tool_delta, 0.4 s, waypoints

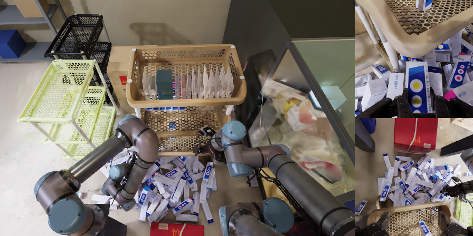R 128 910 399, -25 96 12, -97 -25 -1, 88. L -238 1333 500, 35 84 42, 80 -3 -60, 41. Camera 1028, 0 83 56, 100 1 0

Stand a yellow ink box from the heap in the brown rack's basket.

R500500500 L530572504505494544460
